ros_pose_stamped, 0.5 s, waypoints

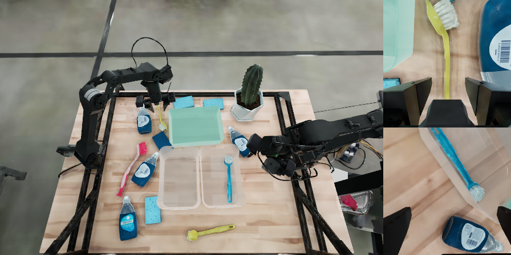R -44 -234 170, -7 34 -94, 54 80 25, 79. L 263 183 30, -21 -4 -98, -17 99 -1, 47. Camera -255 13 928, 42 1 -91, 0 -100 -1
right_pose: {position: {x: -0.0437, y: -0.2339, z: 0.1704}, orientation: {x: -0.273, y: -0.945, z: -0.158, w: 0.085}}
right_gripper: {position: 0.0790}
left_pose: {position: {x: 0.2627, y: 0.1829, z: 0.0298}, orientation: {x: 0.084, y: -0.991, z: 0.012, w: 0.105}}
left_gripper: {position: 0.0468}

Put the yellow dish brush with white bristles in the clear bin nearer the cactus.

right_pose: {position: {x: -0.0436, y: -0.2338, z: 0.1705}, orientation: {x: -0.273, y: -0.945, z: -0.158, w: 0.084}}
right_gripper: {position: 0.0793}
left_pose: {position: {x: 0.2625, y: 0.1834, z: 0.0098}, orientation: {x: 0.085, y: -0.990, z: 0.013, w: 0.108}}
left_gripper: {position: 0.0462}
